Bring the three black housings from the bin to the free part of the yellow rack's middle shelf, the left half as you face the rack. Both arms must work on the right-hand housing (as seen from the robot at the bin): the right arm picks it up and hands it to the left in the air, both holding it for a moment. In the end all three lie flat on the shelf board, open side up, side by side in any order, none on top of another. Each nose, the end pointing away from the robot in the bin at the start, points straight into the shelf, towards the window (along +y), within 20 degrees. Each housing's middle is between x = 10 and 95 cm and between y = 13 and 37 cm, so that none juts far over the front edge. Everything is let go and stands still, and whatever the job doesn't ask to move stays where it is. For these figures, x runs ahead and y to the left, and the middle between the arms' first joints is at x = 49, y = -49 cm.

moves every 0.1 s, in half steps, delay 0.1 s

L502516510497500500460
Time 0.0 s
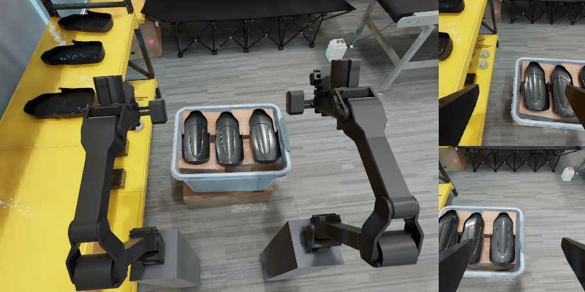C559 R563643371496564576600498507086 L438644363493565576600500510087

L504534517496500499460
L508564534493502499472
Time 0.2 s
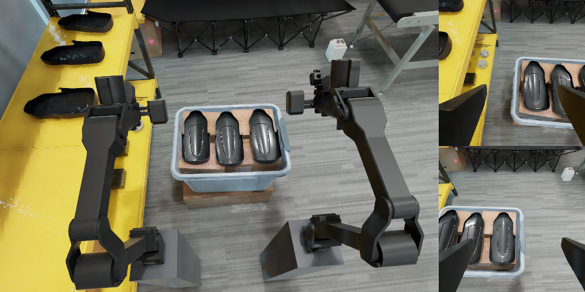C559 R563643371496564576600498507086 L439647365493566575600499509050

L508584545490502499494
L513608557486502498508
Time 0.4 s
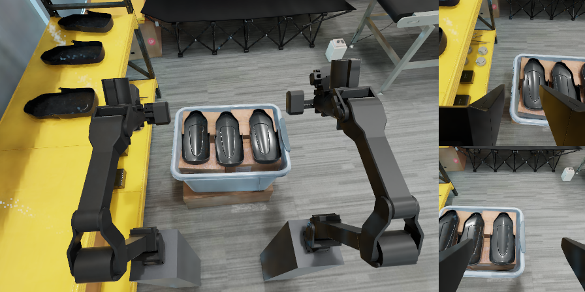C559 R563643371496564576600498507086 L439655369494569572600499508046

L515618564484502497500
L515624567484502497500
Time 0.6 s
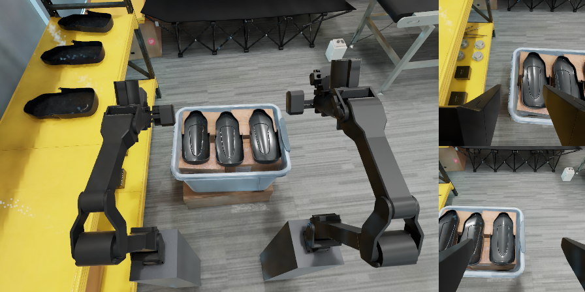C559 R563643371496564576600498507086 L441667375495573568600499508042

L515624564483504498500
L514624566484504500500
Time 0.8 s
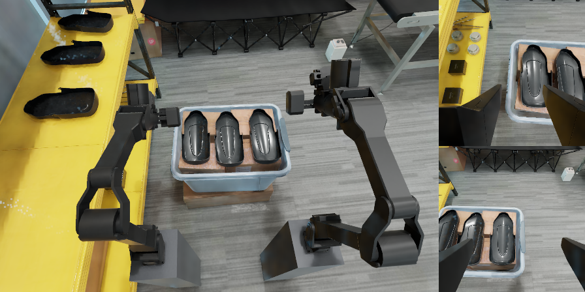C559 R563643371496564576600498507086 L442680382496577564600499507042

L515622567484502500500
L515622567486502498500
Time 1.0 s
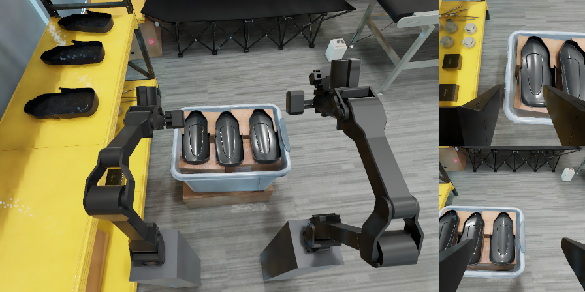C559 R563643371496564576600498507086 L444693388497580560600499506042

L514622566486502498500
L512624562486502498500
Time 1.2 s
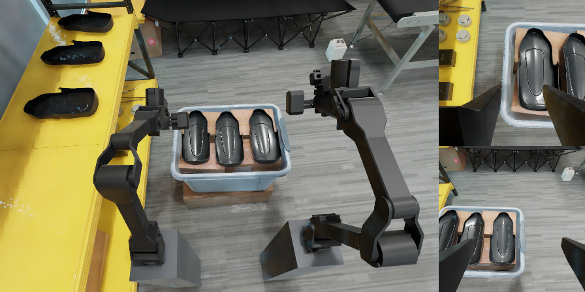C559 R563643371496564576600498507086 L445705394498583555600498505042

L513626560489502498500
L510628555490504499500
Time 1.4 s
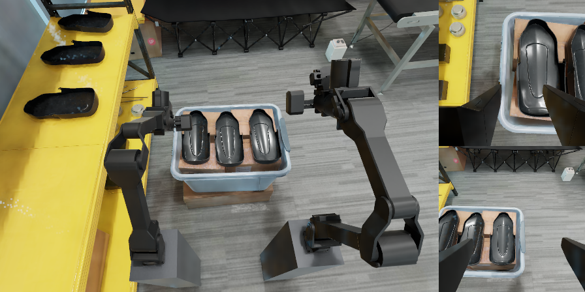C559 R563643371496564576600498507086 L447718400499586551600498505042

L507628552493502499500
L504614541
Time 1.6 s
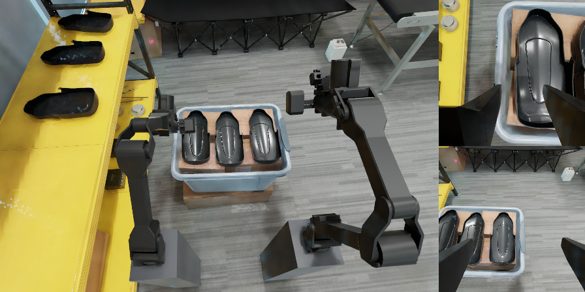C559 R563643371496564576600498507086 L448731405500588548600498504042

L502598531497500500500
L501568520
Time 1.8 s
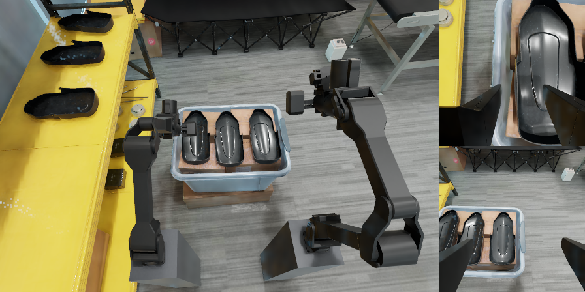C559 R563643371496564576600498507086 L448742408500588547600498504042

L499546513
L499520507
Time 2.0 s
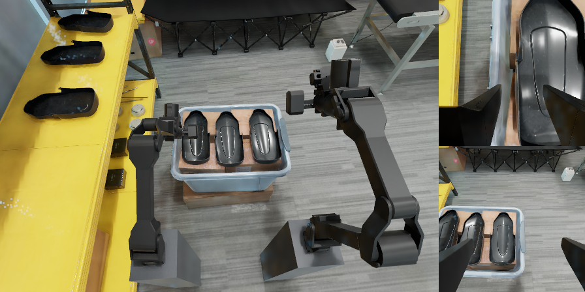C559 R563643371496564576600498507086 L448747409500588547600498504042

L499506504
hold
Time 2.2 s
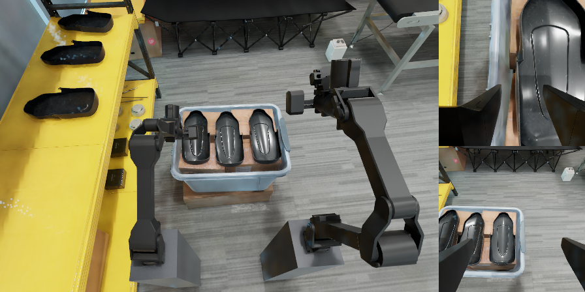C559 R563643371496564576600498507086 L448748409500588547600498504042

hold
hold
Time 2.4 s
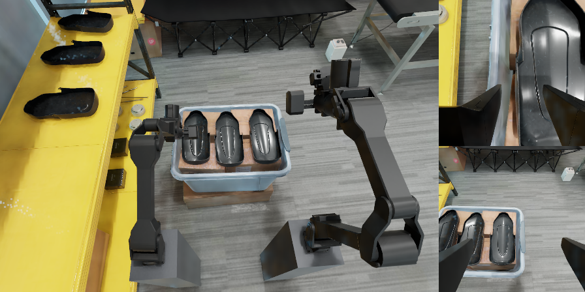C559 R563643371496564576600498507086 L448748409500588547600498504042

hold
L499514507
L498528514
L497552521
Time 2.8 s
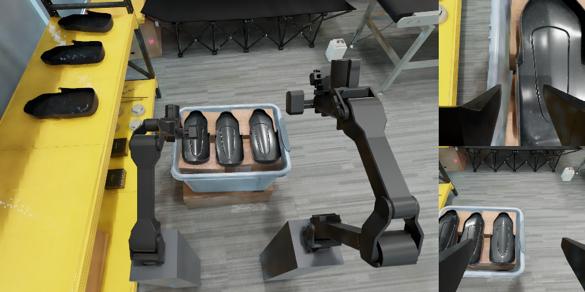C559 R563643371496564576600498507086 L448751410500588547600498504042

L496566526
L498562520
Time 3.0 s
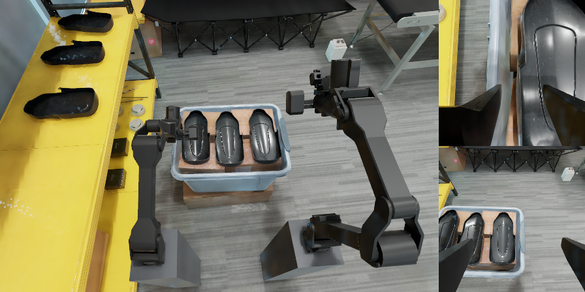C559 R563643371496564576600498507086 L447757413500588547600498504042

L499550513
L498538509501502499484
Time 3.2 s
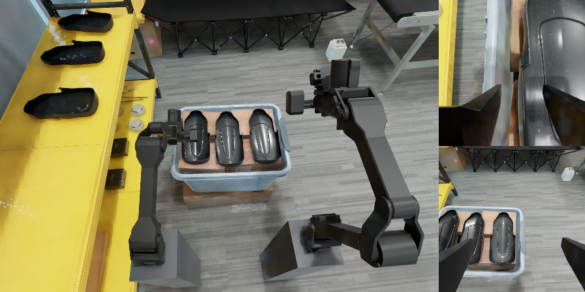C559 R563643371496564576600498507086 L447763414500588547600498504042

L499532507501502499484
L500518503500500500468
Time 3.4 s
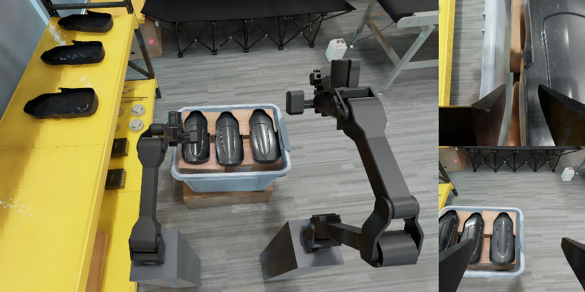C559 R563643371496564576600498507086 L447766414501588547600497504018

L501506501500500500482
L500498503501500501487
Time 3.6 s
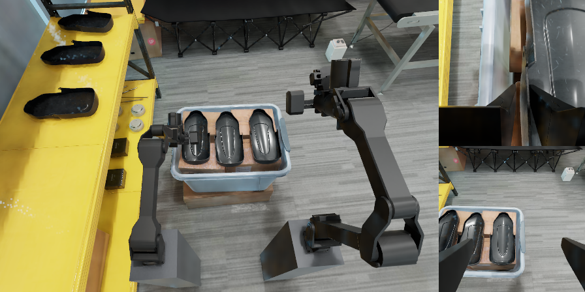C559 R563643371496564576600498507086 L447767414501588547600497503004

hold
hold
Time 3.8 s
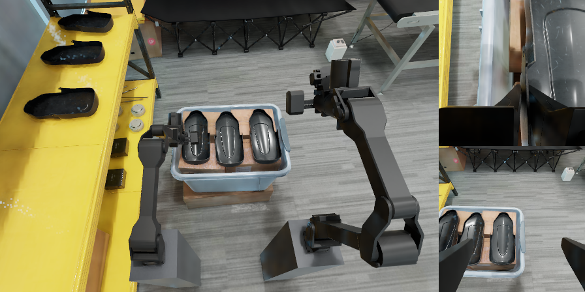C559 R563643371496564576600498507086 L447767415501588547600497503004

hold
L500484500
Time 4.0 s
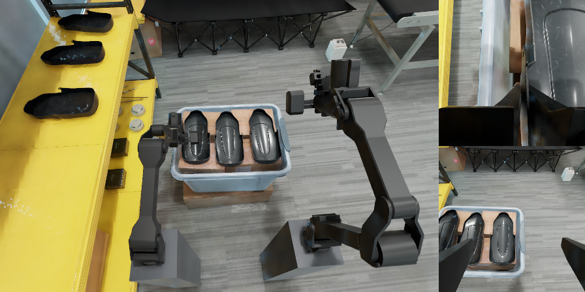C559 R563643371496564576600498507086 L447767415501588547600497503004

L499466499
L499432499
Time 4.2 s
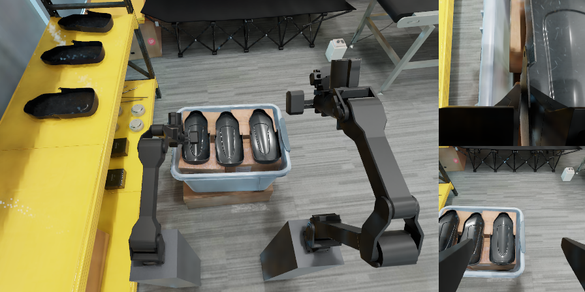C559 R563643371496564576600498507086 L447764414501588547600497503004

L499408499
L494394498
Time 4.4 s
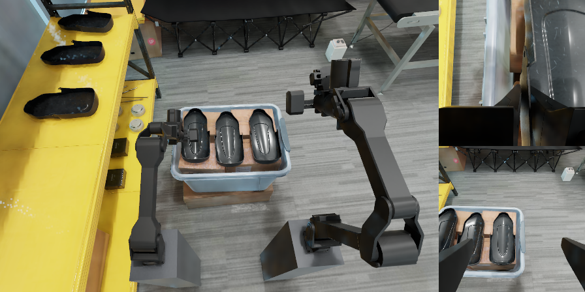C559 R563643371496564576600498507086 L447756414501588547600497504004

L493396493
L491420492
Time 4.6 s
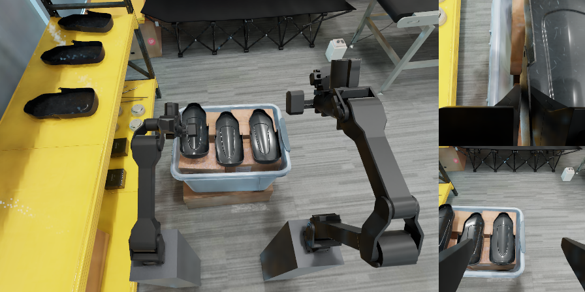C559 R563643371496564576600498507086 L446745414500588547600498504004

L493444493
L497472497
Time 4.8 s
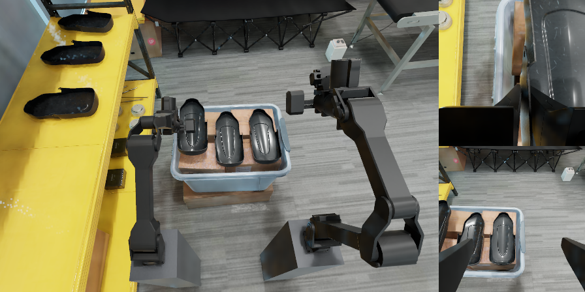C559 R563643371496564576600498507086 L445740413500588547600498504004

L499492499
hold
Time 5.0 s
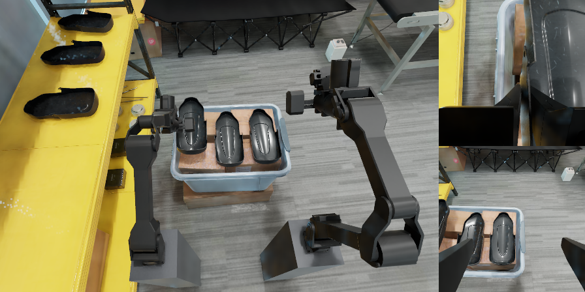C559 R563643371496564576600498507086 L445739413500588547600498504004

hold
L491482498499496499496
L484466494499494499496
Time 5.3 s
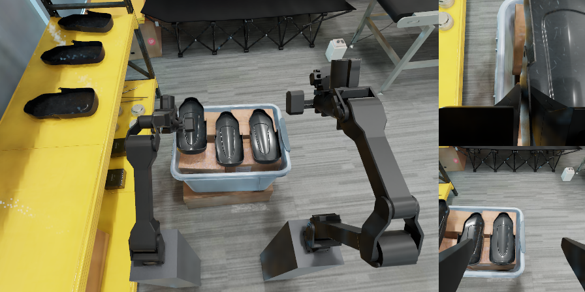C559 R563643371496564576600498507086 L445738412500589546600498504004

L467434489501486499496
L454412486503480500496
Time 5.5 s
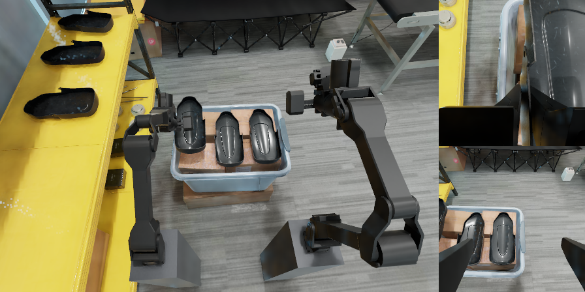C559 R563643371496564576600498507086 L442732412499589546600497508004

L441392479501476499496
L433382476500474500496
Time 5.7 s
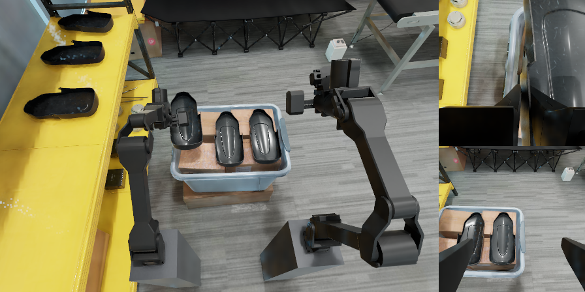C559 R563643371496564576600498507086 L436722410495588547599497516004

L426380469501470499496
L421386465501466499496
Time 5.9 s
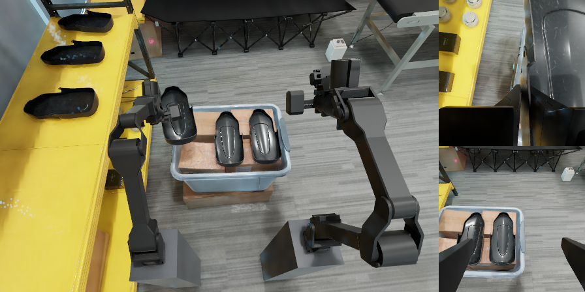C559 R563643371496564576600498507086 L429710407491588546597497526004

L412396457501462499496
L406404449501460499496
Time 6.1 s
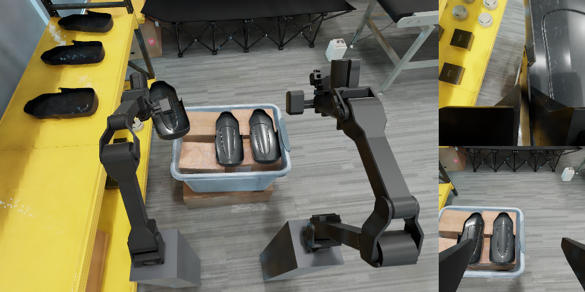C559 R563643371496564576600498507086 L421700403485588544592496538004

L397420441501458499496
L393432434500456497496
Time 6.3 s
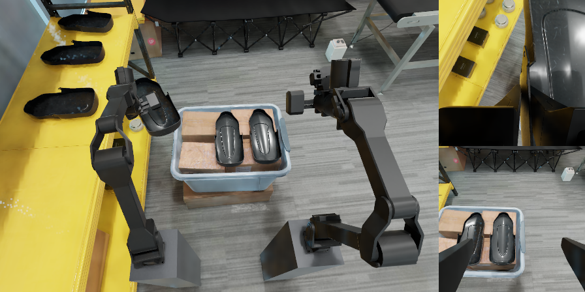C559 R563643371496564576600498507086 L410691397479588542586496551004

L390448429501452499496
L386460423501450499496
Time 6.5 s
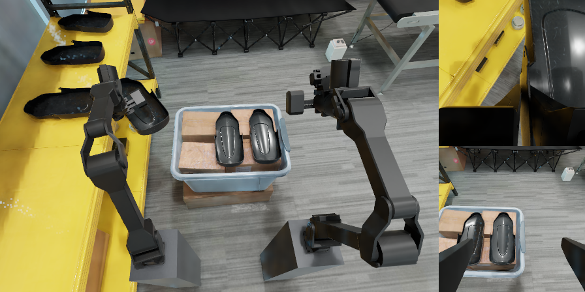C559 R563643371496564576600498507086 L399686390473589538576496564004

L385478419501450499496
L386486418501450499496
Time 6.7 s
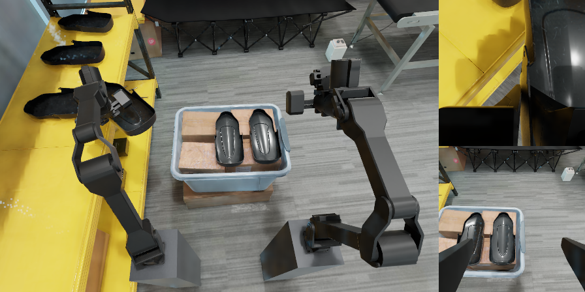C559 R563643371496564576600498507086 L387683383467589533564495577004

L385494416501450499496
L386496415503450500496
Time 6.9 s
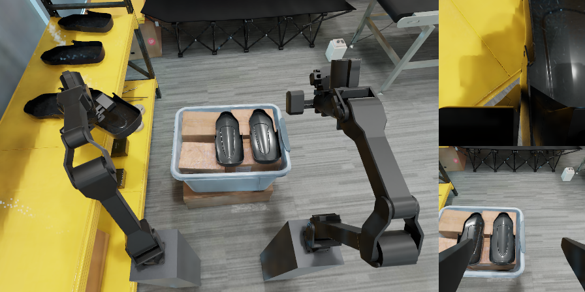C559 R563643371496564576600498507086 L376683374463589527549495587004

L384498413503452500496
L385498416503452500496
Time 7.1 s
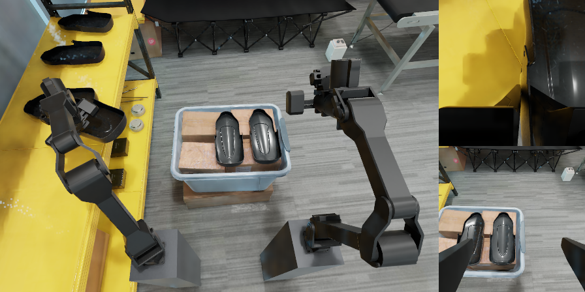C559 R563643371496564576600498507086 L364683365458589521534494594004

L387508416503452500496
L389518417503452500496
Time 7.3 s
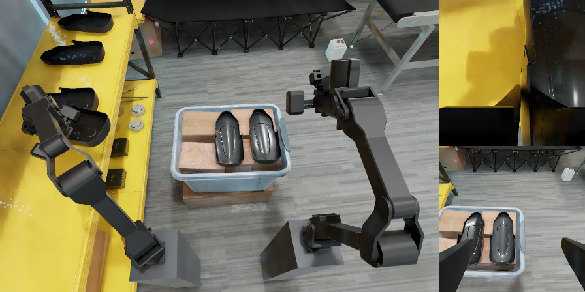C559 R563643371496564576600498507086 L353683357456589514518493598004

L406556428501460499496
L426586439503470500496
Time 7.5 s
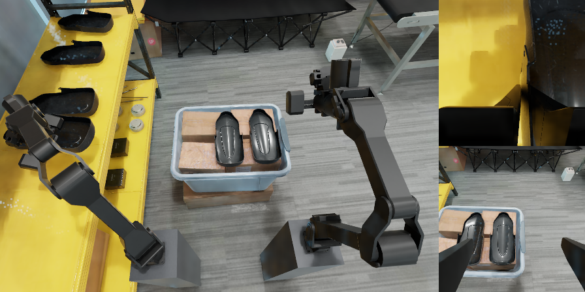C559 R563643371496564576600498507086 L342688349454589507502493600004

L458600463500484500496
L479592479500494500496
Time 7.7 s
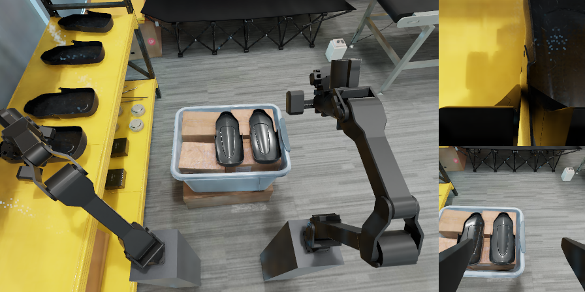C559 R563643371496564576600498507086 L337699344454589504495493600004

L494564492
L496546496
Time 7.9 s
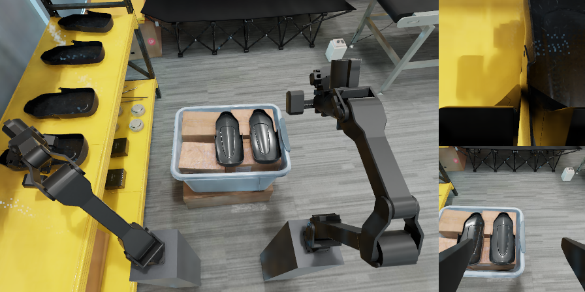C559 R563643371496564576600498507086 L337706343455589504495493600004

L497534497
L499530499
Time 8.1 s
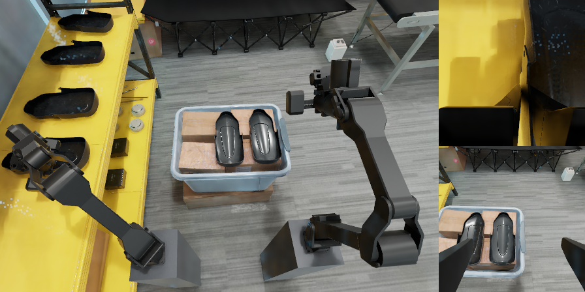C559 R563643371496564576600498507086 L337709343454589504495493600004

L500516500
L500504500
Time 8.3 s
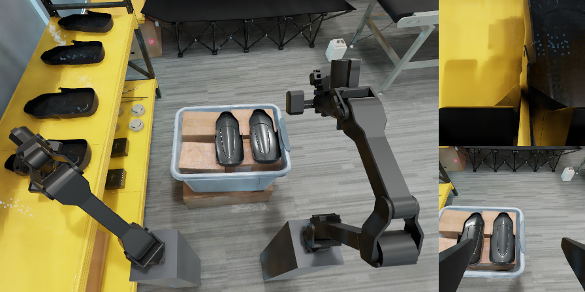C559 R563643371496564576600498507086 L337712343454589504495493600004

hold
hold
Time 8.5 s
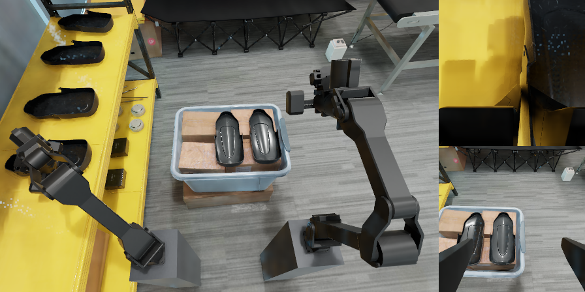C559 R563643371496564576600498507086 L337712343454589504495493600004

L500500500500500500539
L499498499500500500539
L500500500500500500532
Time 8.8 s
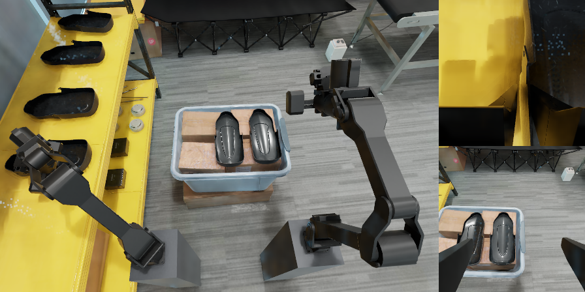C559 R563643371496564576600498507086 L336712343454589504495492600032

L500498500500500500511
hold
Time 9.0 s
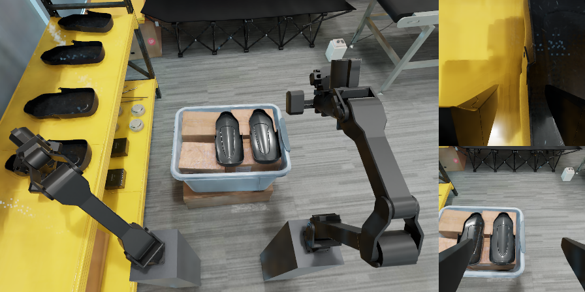C559 R563643371496564576600498507086 L336712343454589505495492600044

hold
hold
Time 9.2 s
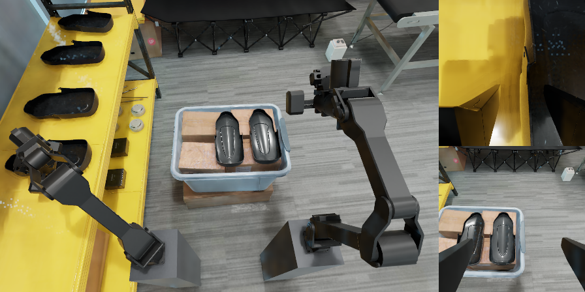C559 R563643371496564576600498507086 L337712343454589504495493600044

hold
L504484501
L510466501
L519432503
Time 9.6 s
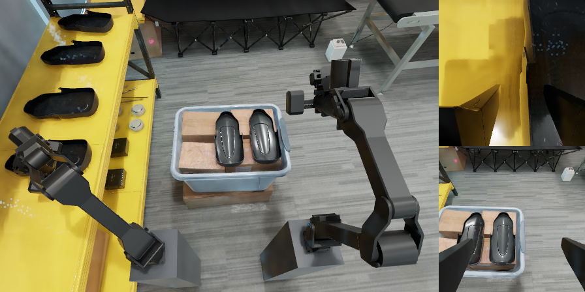C559 R563643371496564576600498507086 L337708343454589505496493600044

L527412503
L556402515500508500500
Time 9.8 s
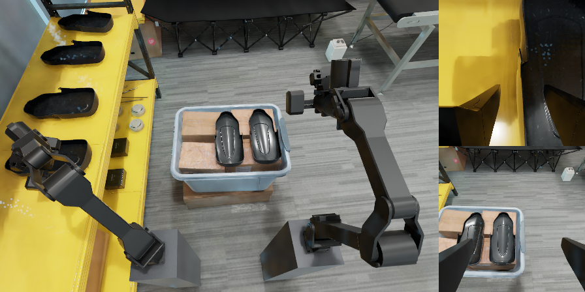C559 R563643371496564576600498507086 L340700343454589505496493600044

L584402526499516501500
L612440543499530501500
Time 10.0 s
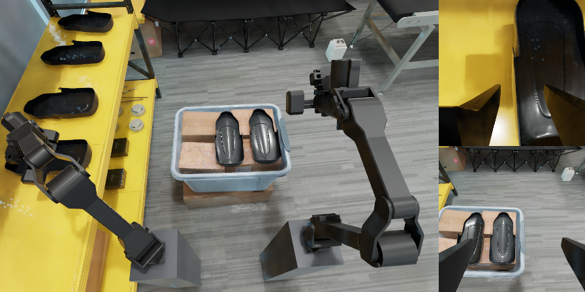C559 R563643371496564576600498507086 L348690346454589507501493600044

L626476553499538501500
L635504559497544500500
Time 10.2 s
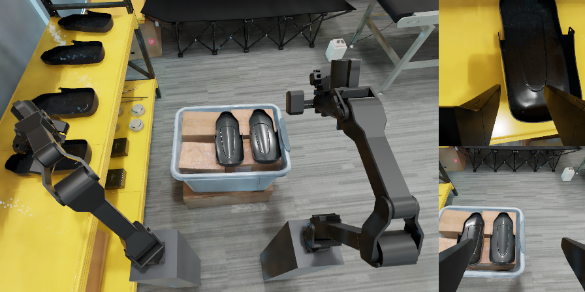C559 R563643371496564576600498507086 L360687351455588512513493599044

L634504560496544502500
L633502562497544503500
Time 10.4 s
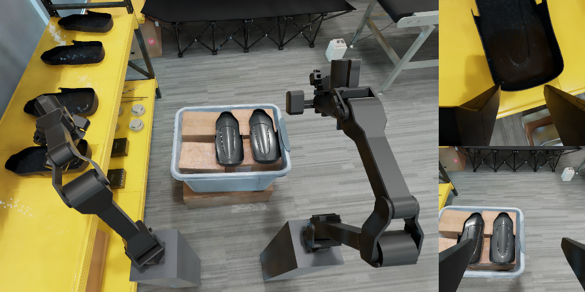C559 R563643371496564576600498507086 L374687357457588518529494596044

L632502559499542501500
L634504560499542501500
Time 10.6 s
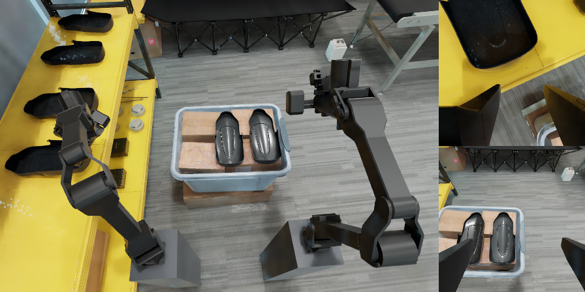C559 R563643371496564576600498507086 L387687363460588524543495590044

L632504559497542503500
L632506559499544501500
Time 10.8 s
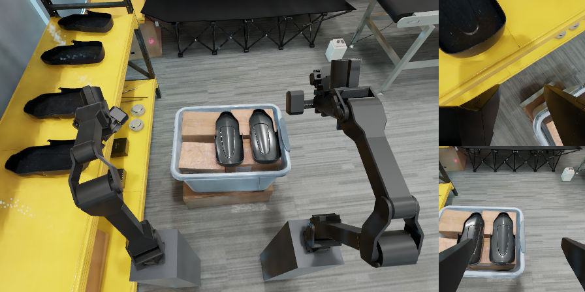C559 R563643371496564576600498507086 L400687369463588529556496583044

L634510557499544501500
L634520557499542501500
